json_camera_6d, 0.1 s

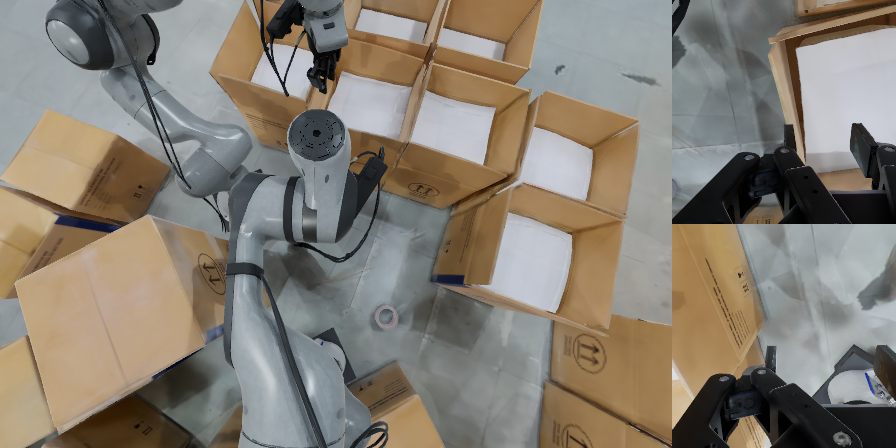R -17 -107 633, 2 1 100, -54 84 0, 71. L -24 -387 669, 2 21 98, 47 -87 18, 44. Camera 1204, 0 -19 -98
{"right": {"position": [-0.017, -0.107, 0.633], "rotation": [0.841, 0.541, -0.018, -0.541, 0.841, 0.004], "gripper": 0.071}, "left": {"position": [-0.024, -0.387, 0.669], "rotation": [-0.884, -0.452, 0.115, 0.466, -0.867, 0.177], "gripper": 0.044}}

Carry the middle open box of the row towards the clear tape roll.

{"right": {"position": [-0.006, -0.132, 0.646], "rotation": [0.856, 0.516, -0.027, -0.516, 0.857, 0.011], "gripper": 0.070}, "left": {"position": [-0.006, -0.415, 0.682], "rotation": [-0.896, -0.431, 0.106, 0.443, -0.880, 0.173], "gripper": 0.043}}
